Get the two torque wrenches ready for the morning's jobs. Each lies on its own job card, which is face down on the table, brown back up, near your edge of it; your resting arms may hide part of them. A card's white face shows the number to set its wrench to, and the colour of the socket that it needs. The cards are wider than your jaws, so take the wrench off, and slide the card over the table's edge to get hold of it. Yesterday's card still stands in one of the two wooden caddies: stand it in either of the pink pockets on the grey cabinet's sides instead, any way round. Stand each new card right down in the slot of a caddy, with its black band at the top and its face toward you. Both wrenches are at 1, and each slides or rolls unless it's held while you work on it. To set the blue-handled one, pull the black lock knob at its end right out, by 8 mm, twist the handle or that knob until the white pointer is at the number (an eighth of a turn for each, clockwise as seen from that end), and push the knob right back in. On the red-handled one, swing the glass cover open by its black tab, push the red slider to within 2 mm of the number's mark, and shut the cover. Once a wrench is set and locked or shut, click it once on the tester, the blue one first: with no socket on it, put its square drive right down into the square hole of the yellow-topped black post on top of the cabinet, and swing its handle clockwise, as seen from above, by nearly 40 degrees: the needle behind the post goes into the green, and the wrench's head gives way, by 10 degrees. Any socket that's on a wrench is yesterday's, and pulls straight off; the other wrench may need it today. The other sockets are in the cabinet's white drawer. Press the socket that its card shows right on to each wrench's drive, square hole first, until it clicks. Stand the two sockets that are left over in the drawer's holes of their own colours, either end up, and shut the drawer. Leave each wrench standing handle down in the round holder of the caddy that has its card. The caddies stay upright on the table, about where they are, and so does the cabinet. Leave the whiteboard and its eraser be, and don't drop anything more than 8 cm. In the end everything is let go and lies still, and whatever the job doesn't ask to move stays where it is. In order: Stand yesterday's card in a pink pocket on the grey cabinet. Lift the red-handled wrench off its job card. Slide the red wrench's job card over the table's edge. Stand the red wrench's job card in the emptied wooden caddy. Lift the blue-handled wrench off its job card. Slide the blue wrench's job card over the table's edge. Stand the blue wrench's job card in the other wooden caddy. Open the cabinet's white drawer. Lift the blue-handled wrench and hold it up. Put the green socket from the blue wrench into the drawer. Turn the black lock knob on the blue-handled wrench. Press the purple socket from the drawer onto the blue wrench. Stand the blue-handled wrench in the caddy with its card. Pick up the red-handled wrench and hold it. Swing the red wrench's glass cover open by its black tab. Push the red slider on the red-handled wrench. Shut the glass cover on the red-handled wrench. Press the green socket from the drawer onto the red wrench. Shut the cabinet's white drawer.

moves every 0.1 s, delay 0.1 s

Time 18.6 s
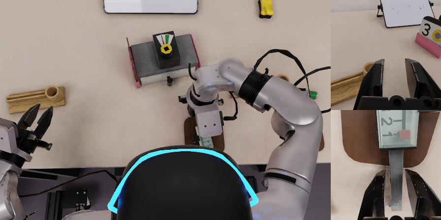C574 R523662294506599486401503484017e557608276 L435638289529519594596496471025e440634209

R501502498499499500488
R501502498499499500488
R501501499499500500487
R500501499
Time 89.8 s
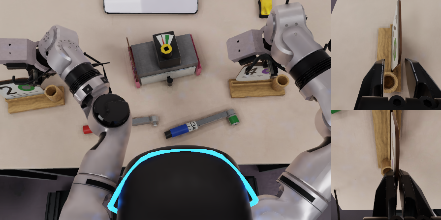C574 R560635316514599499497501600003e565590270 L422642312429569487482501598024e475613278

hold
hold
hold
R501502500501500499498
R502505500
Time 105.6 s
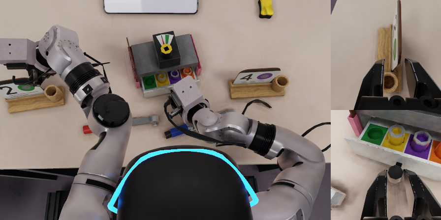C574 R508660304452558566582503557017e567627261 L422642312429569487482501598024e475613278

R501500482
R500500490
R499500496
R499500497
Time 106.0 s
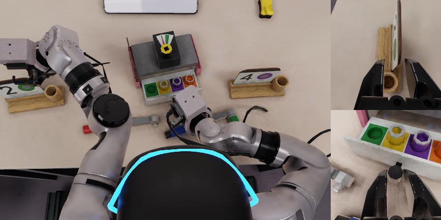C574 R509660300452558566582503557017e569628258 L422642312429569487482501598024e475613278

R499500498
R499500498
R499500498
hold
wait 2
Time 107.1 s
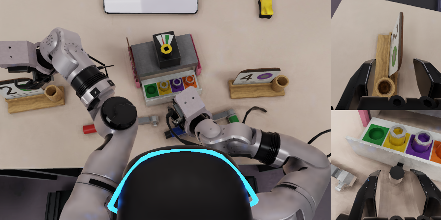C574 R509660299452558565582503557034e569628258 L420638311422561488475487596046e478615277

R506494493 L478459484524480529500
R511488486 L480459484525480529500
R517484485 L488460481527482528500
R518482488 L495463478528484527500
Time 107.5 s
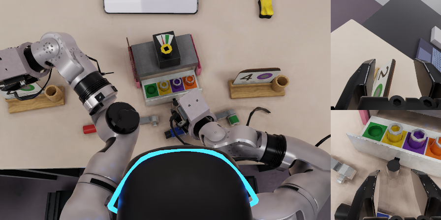C574 R512658296452558566582502557036e572625256 L411625306409536481464451579047e478619276

R521482492 L500464476530486526500
R521483492 L501464475532486525500
R515492505502504511500 L503468475533488524500
R508500518505509520500 L505471476534490522500
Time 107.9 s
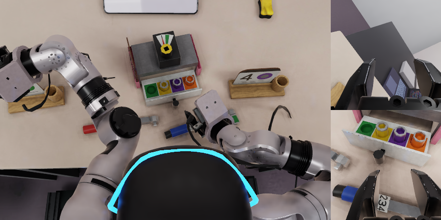C574 R520653294452558566582503557036e579619250 L411612298405515474473418550047e478622275

R510500524508515527500 L507476477536492520500
R515495522509518530500 L509480478537495518500
R525487512509521532500 L510484484538499515500
R532481505510523533500 L511487490538504512500
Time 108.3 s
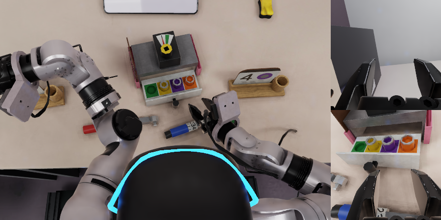C574 R524655298449539577586530542036e580623240 L413603291405504470493401509047e478623274

R546475493514522523500e503498453 L511490503536511509500
R555471484517520513500e503487451 L511492512535517507500
R553472476518511492500 L515492528528526505500
R544472475518503477500 L519492539521532504500
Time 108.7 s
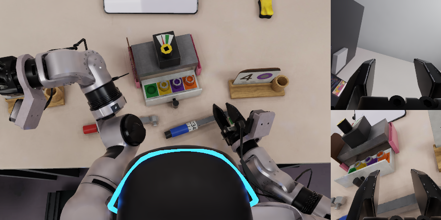C574 R540651293465518592585546523036e581621225 L417598291401503485502406466047e479626273

R528481478512496472500 L525493549512537506500
R517489483507494474500 L529493553506539507500
R510495488503495478500 L537494555499539510500
R508500489501495481500 L542495554494539512500
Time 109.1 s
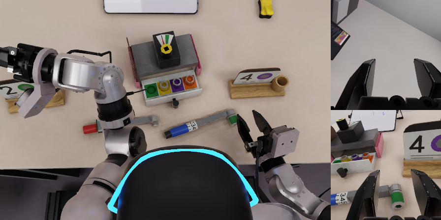C574 R550645285467516593594515531036e584608220 L426596306404496528491411455047e479632269

R505501493500497489500 L548499549489537515500e492517487
R502501496500499495500 L552502544487535517500
R503503498 L556506539485533518500
R502504498 L558509536483532519500
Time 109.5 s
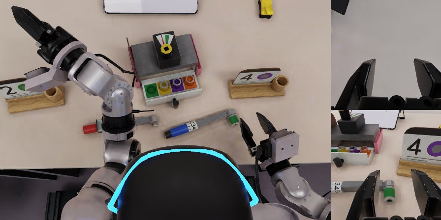C574 R551644284466519592594503534036e584604221 L443597322427487567491404472047e476637265

R502504498 L558513529482529522500
R502504497 L559516523482527524500
R502504497 L559520517483525526500
R501502498 L559520515484524527500
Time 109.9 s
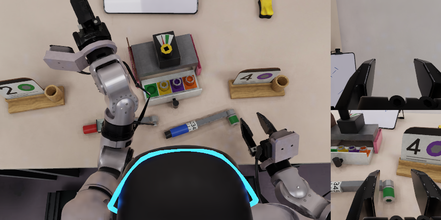C574 R552645283466519592594502534036e584604221 L464601332460488591513401493047e473640262

L557523509485523528500
L555525505486522530500
L552527501487521531500
L551527500488520531500
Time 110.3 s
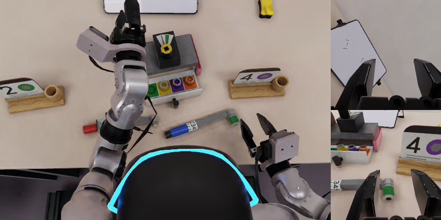C574 R552645283466520592594502534036e584603221 L486610335491497600549413501047e468640262

L548526496491520531500
L545527494492521531500
L542527491494521531500
L542526490494522530500e501491508
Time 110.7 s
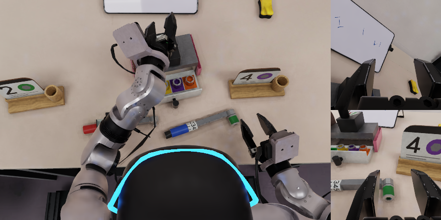C574 R552645283466520592594502534036e584603221 L504620333517510598579440493047e465637264

L539527486494522529500e501491508
L534528484494523529500
L532528481495524529500
L531529480494525528500
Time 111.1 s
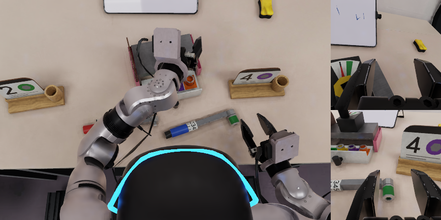C574 R552645283466520592594502534036e584603221 L518631327538528588591473470047e465633268

L526528476492525526500
L522529472490525525500
L518528467489526524500
L517527465487526524500
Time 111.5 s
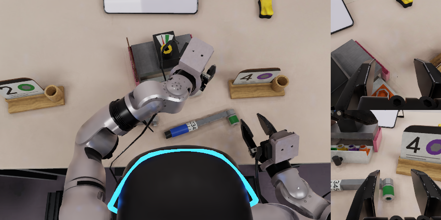C574 R552645283466520592594502534036e584603221 L526643317549552570581501442047e467627272

L512522462485525522500
L506519461483523520500
L500515458482521518500
L497511457481519517500
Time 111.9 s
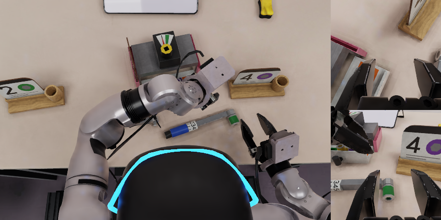C574 R552645283466520592594502534036e584603221 L529652304547577543557511418047e471619276

L497509455480518517500
L497508455480518517500
L498503470486511510500
L500498486493504502500
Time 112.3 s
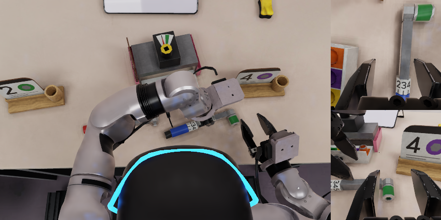C574 R552645283466520592594502534036e584603221 L526656290533593516534504406047e477614277

L504494496496500497500
L507492498497499495500e498496501
L506493499498499495500
L508492499498499494500
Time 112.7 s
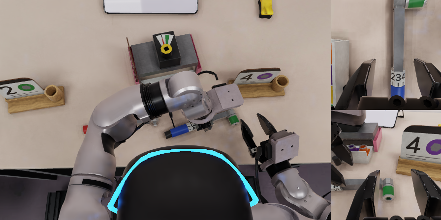C574 R552645283466520592594502534036e584603221 L525657288529595511532501405047e478613277

L507493499499500496500
L504495499
L502497500
hold
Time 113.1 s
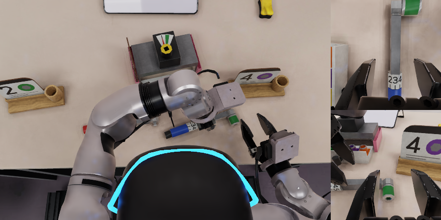C574 R552645283466520592594502534036e584603221 L527655288533594511532499405047e478612278

hold
hold
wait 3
L506510501500499500486
L512519501500499500486
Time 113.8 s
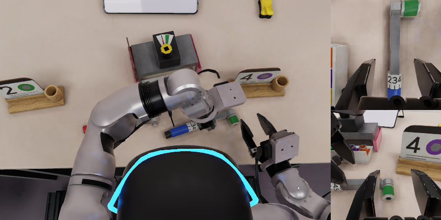C574 R552645283466520592594502534036e584603221 L527655288533594510533499405044e478613277

L512523503501499500492
L508523504
L505520504
L505519503
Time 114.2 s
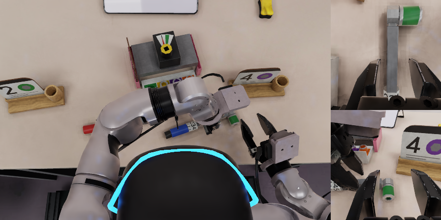C574 R552645283466520592594502534036e584603221 L531661288534593510533498406034e481614277

L502513502
L500508502
L499504500
L499503500
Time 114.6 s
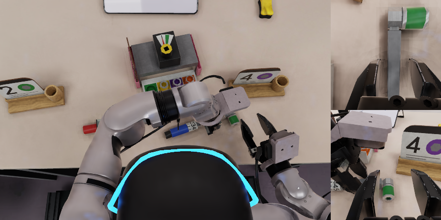C574 R552645283466520592594502534036e584603221 L532665289534593511533499406034e482616276

L499503499501500501466
L499503499501500501466
L500502499500500501480e500497501
L500502499500500500486e500496501
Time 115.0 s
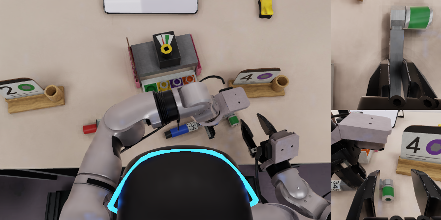C574 R552645283466520592594502534036e584603221 L532665289534593511533499406014e482616276

L500502499500500500486
L499501499499500500486
L499501499
L499502499
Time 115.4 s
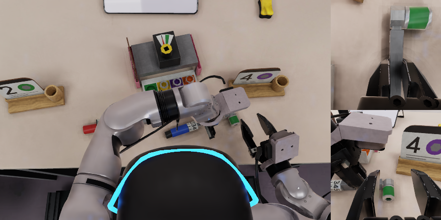C574 R552645283466520592594502534036e584603221 L532665289534593512533500406014e482615276

L499502499
L499501499
L499501500
L499502499
L499502499
L499501500
L499493499
L499484499
L499476499
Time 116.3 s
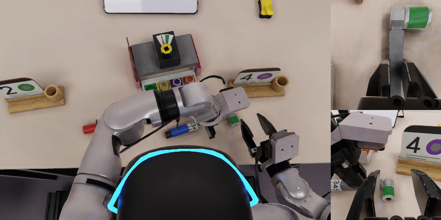C574 R552645283466520592594502534036e584603221 L532664289533594511533499406014e482614276

L501472500
L499473510498496490490
L498473519497492480490
L498470522496491471490
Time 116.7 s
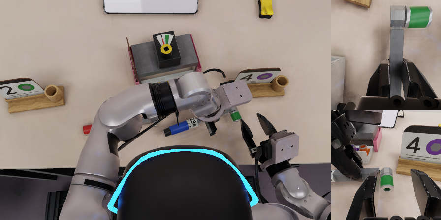C574 R552645283466520592594502534036e584603221 L531657291538592511537496407014e479611277

L501467517496494466490
L505461512499498463490
L509457509503499461490
L511456507506497460490
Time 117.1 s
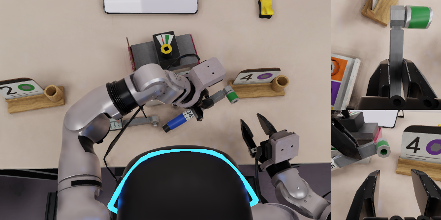C574 R552645283466520592594502534036e584603221 L528649297568573511540476412014e464616276

L511455508508494460490
R489490506505493505508 L507458508508489461490
R477481511510485509508 L503461508506485462490
R467470513515477509505 L497469507502481465490
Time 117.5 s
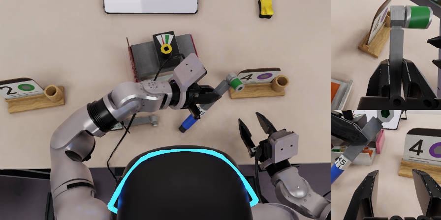C574 R549643284461516591592503539041e584604222 L531641298590536522536463415014e455627268

R464466511517472507500 L493473507499478467490
R465464506520470501500 L487480503497476470490
R469464504522471496500 L483484500496473472490
R474467500522474490500 L477485494502472478490
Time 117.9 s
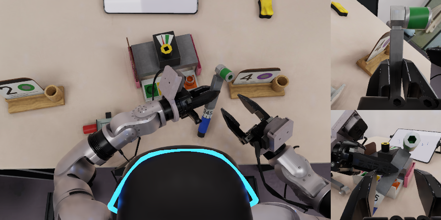C574 R538631289432493573573496568043e585608226 L529638299588506547542444429014e453640255

R477467499523476487500 L472485489507472483490
R483473498521480485500 L475484484512478492490
R487478498519484486500 L481485482514484497490
R492483499515488487500 L487486482514489501490e499504474
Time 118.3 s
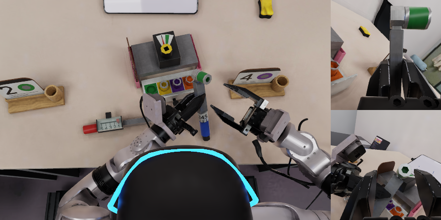C574 R530621289413489547548468582043e585608232 L521637295568490572554440441014e454648239

R494485499513490489500 L489491482512492502490
R497489500509495493500 L495491487508496501490
R499493501505498497500 L500491492505499499490
R500495502 L502493494
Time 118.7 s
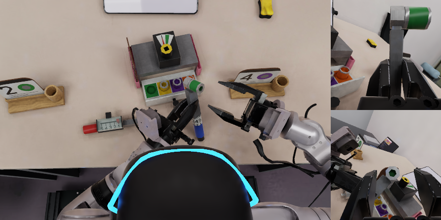C574 R528618289407494536534453581043e585606234 L517636292561484577562450440014e453649233

R501495502 L502495495
R501496502 L502495495
R501496503 L502496495
R501496502 L502496496
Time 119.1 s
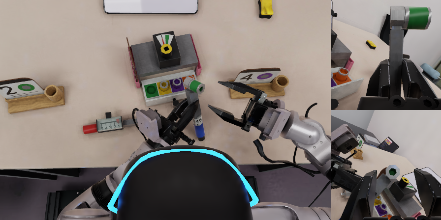C574 R528617289407494536534452581043e585605234 L517636291561483577562450440014e453649233

R501497501 L501498498
R501498501
hold
hold
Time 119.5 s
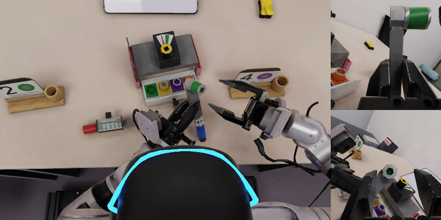C574 R528617289407494536534451580043e585606235 L518635291562482577561449439014e453649232

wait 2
R494505504500499501493
R488511507500499501493
R484515508499499500495
R485516506497499498500
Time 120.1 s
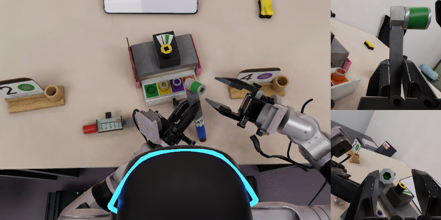C574 R526617291407490535535451580038e584610236 L518635290562482577561449439014e453649232

R486510506
R486507505
R490505502
R495504500
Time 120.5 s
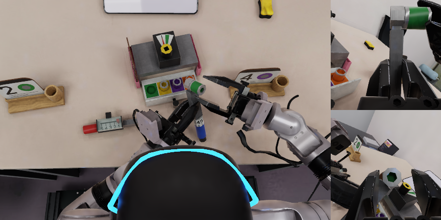C574 R521619294406492535534451581037e583614239 L518635290562482577561449439014e453649232

R498503499
R498501499
R498501499500500500464
R498501499500500500464
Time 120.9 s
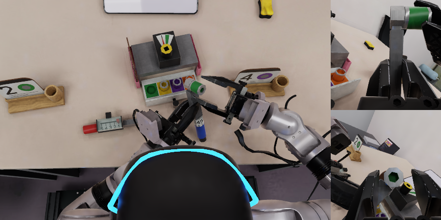C574 R521620294406493535534452581030e583615240 L518635290562482577561449439014e453649232

R498500499500500500478
R499500499500500500480
R499501499500500500480
R499501499500500500480
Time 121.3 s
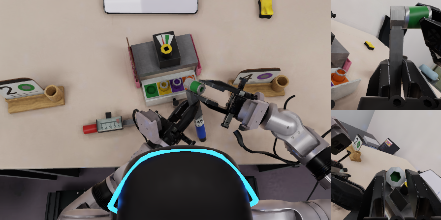C574 R520620294407493535534452581022e583615240 L518635291561482577561449439014e453649232

hold
hold
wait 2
R504497496
R507495493
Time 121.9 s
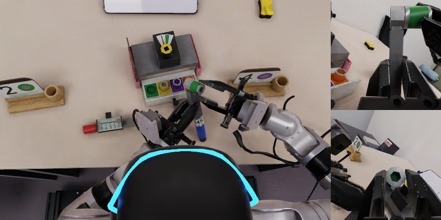C574 R520620293407493535534452581022e583614239 L518635290562482577561449439014e453649232

R511489488
R514484486 L497499502
R510487490 L497499502
R504488497503499502490
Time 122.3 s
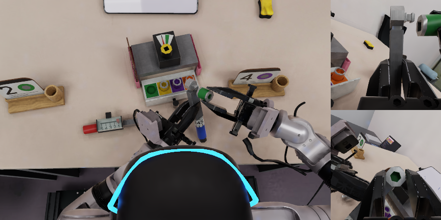C574 R525619289407496535533453582022e585609236 L518635290562482577561449439014e453649232

R500491501503499502490
R501495501
R502496502
R502497502
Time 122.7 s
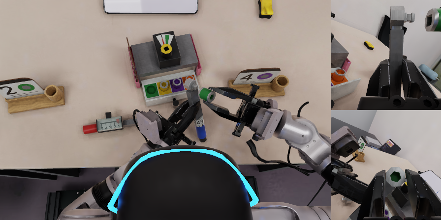C574 R525617288406493534533452581022e585607235 L518635290562482577561449439014e453649232

R502498502
hold
hold
hold
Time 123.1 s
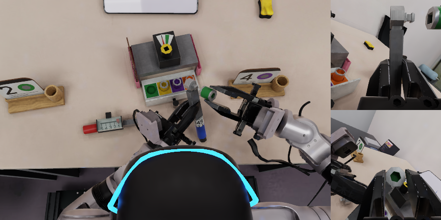C574 R525617289406493534533452581022e585607235 L518635290562482577561449439014e453649232

hold
L485493512501497502490
L471485523502493504490
R492511510496506502490 L456487529497493505490
R484522520491512504490 L450493528491495505490
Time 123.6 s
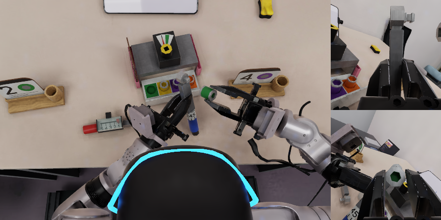C574 R525616290407492535535452581022e584609236 L512633295558483579566453442014e449646234

R474535528486517504490 L443486524493497501490
R471543531482520503490 L440472520499498496490
R469545532480521501490 L434467509508497503490
R468545531477521500490 L429468501514496512490
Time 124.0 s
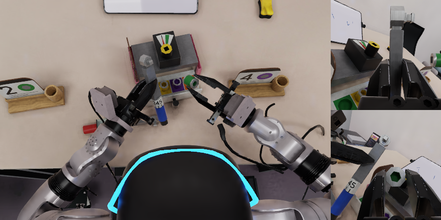C574 R516625299417491555555468577022e580621242 L492629302556492582570452448014e437636233

R469544527475521498490 L436475491509497512490
R469543524472521497490 L445478487502499506490e484458466
R471542517470520493490 L461483487494500496490e493471472
R472542513468518490490 L472486490491500489490
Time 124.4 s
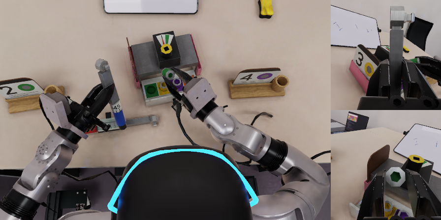C574 R504637309434510575574490566022e568632253 L470626297555497584576460449014e428621221

R476540505467514486490 L482490492489501486490
R480535500467511484490 L486493492489501485490
R489525497471508485490 L491494497493500491490
R494519496475506487490e462495516 L494494501498499496490
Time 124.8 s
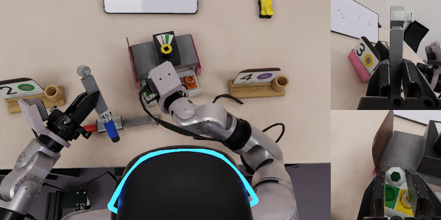C574 R494647312452547574584501554022e550635265 L465625292555500583568442455014e428616215

R498511497481505491490e471494511 L496494503e502506500
R500506499484504493490 L497496502e502507499
R501502500492502495490 L497497502
R498500498496500498490 L497498502
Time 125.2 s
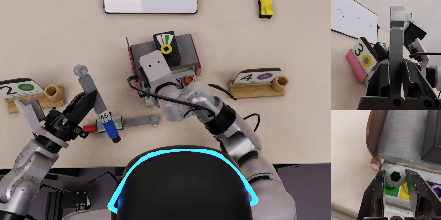C574 R494650312464568564589503546022e541633269 L464624292555499584566439456014e428617214

R496498498 L497498502
R495497498 L497499501
R494497499502498499490
R494496499502497499490
